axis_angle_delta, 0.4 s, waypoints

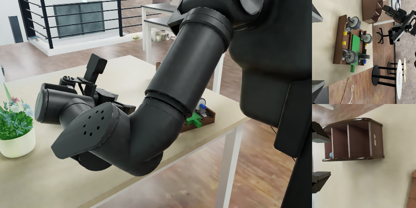R 555 -169 166, 61 2 -79, 0 100 2, 54. L 309 253 161, 0 -90 -43, -100 0 0, 97. Camera -322 627 551, 69 -54 -47, -62 -79 0

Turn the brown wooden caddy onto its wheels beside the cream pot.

right position: -4.4 3.5 -0.2; rotation: 0.08 0.97 -0.22 8.1; gripper: 7.0
left position: 0.0 0.0 0.0; gripper: 9.7
